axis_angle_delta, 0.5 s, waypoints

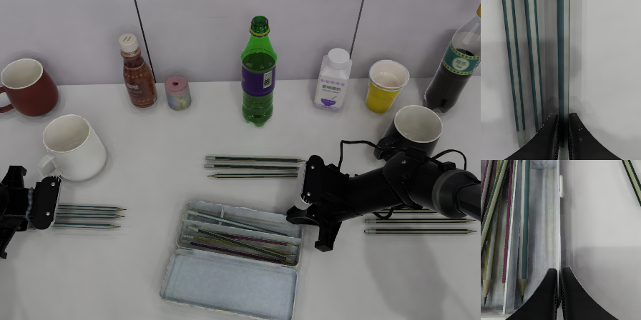R 339 -82 29, 12 65 -75, 98 -20 -1, 2. L 335 368 21, 19 1 -98, -98 5 -19, 6. Camera 5 1 713, 55 1 -84, 0 -100 -1

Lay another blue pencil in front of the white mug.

right position: 0.0 0.0 0.0; gripper: 0.0
left position: 0.2 -0.2 -0.5; rotation: -0.71 -0.03 0.71 1.4; gripper: 2.1
